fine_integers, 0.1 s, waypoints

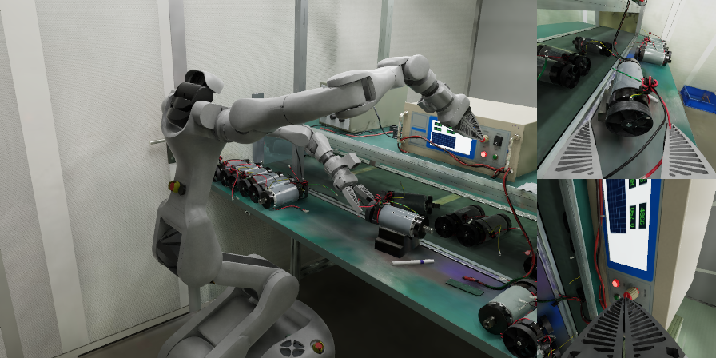R 502 -552 433, 68 -36 -64, 67 -7 74, 0. L 403 -231 112, 0 -83 -55, -98 -11 16, 119. Base. Camera -916 -1226 815, 60 72 -34, 77 -64 0
50170,-55196,43332,18102,14273,4300,0,40287,-23053,11154,17551,-14377,7722,11895,0,0,0

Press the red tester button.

50621,-55272,43337,18072,14320,4294,0,40274,-23003,11142,17596,-14538,7762,12000,0,0,-12
